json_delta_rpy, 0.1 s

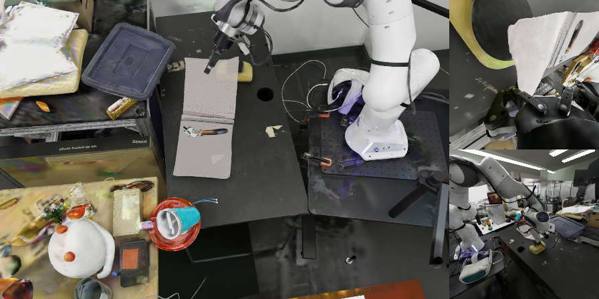R 612 -237 98, 45 45 -77, -2 87 50, 88. Camera 443 720 1252, 5 -46 -89, -100 -10 0

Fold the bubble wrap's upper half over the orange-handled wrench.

{"arm": {"position": {"x": -1.1, "y": 9.1, "z": 15.6}, "rotation": {"roll": -1.1, "pitch": 0.9, "yaw": 0.3}, "grip": 0.98}}
